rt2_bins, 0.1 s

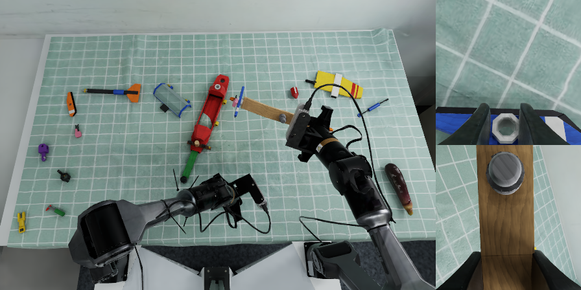R 326 -224 244, 77 16 -61, 63 -28 72, 30. L 169 -50 38, 11 -21 -97, -90 -44 0, 17. Camera 6 0 928, 36 -1 -93, -2 -100 0

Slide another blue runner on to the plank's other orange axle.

0 128 128 128 128 128 128 213 130 128 128 127 127 128 244
